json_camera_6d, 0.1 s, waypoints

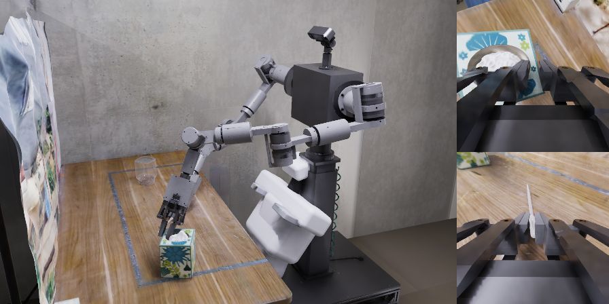R -241 274 1877, -37 82 -44, -88 -17 44, 8. L -220 286 1505, -32 94 -11, -94 -29 20, 16. Camera 921, 0 -94 -34
{"right": {"position": [-0.241, 0.274, 1.877], "rotation": [-0.285, -0.555, -0.782, -0.883, -0.166, 0.439], "gripper": 0.008}, "left": {"position": [-0.220, 0.286, 1.505], "rotation": [-0.154, -0.163, -0.974, -0.936, -0.291, 0.197], "gripper": 0.016}}

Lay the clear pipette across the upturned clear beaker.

{"right": {"position": [-0.241, 0.273, 1.877], "rotation": [-0.287, -0.562, -0.776, -0.879, -0.167, 0.446], "gripper": 0.002}, "left": {"position": [-0.220, 0.286, 1.505], "rotation": [-0.150, -0.162, -0.975, -0.939, -0.286, 0.192], "gripper": 0.011}}
